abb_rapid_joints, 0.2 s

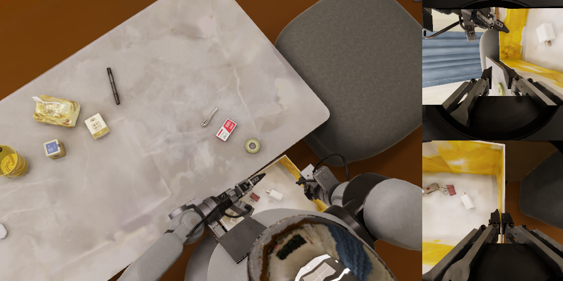R joints 56 -57 -153 117 33 -27 18, 102 -306 -47, 36 -3 -93, 4 -100 5, 5. L joints 33 -59 66 -88 70 -13 -15, 196 -185 34, -3 -95 -31, 1 31 -95, 26. Camera 123 64 1300, 20 -15 -97, -60 -80 0
T_ROB_R: MoveAbsJ [56.3,-57.2,-152.9,116.6,32.9,-27.1,17.9], vmax, fine, tool0;
T_ROB_R: g_MoveTo 5.3;
T_ROB_L: MoveAbsJ [33.3,-59.4,65.8,-87.5,69.7,-13.4,-15.2], vmax, fine, tool0;
T_ROB_L: g_MoveTo 25.8;

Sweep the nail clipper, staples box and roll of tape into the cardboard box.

T_ROB_R: MoveAbsJ [55.9,-56.8,-152.0,116.4,33.2,-26.9,17.0], vmax, fine, tool0;
T_ROB_R: g_MoveTo 0.0;
T_ROB_L: MoveAbsJ [31.5,-58.0,64.1,-91.8,67.1,-14.0,-12.5], vmax, fine, tool0;
T_ROB_L: g_MoveTo 26.2;
